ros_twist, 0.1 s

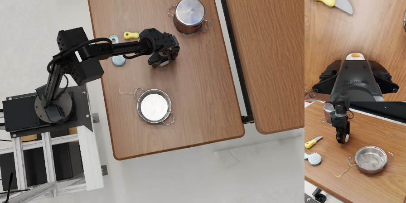R 324 93 23, -2 -1 -100, 97 25 -2, 51. Camera 245 -146 895, 3 13 -99, 98 -19 0

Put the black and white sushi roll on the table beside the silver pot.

twist: {linear: {x: 0.006, y: 0.008, z: 0.081}, angular: {x: 0.01, y: -0.03, z: 0.00}}
gripper: {position: 0.052}
